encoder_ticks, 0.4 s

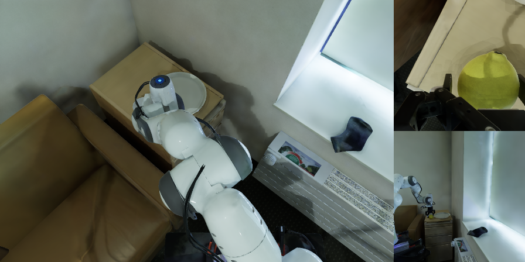R joints 40 53 -15 -88 16 137 116, 620 321 226, 0 0 -100, 99 -15 0, 76. Camera 52 188 1330, 45 1 -89, 2 -100 0
2503,2647,1875,1052,2229,3608,3369,76

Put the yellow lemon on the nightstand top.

2500,2644,1875,1051,2228,3605,3366,88
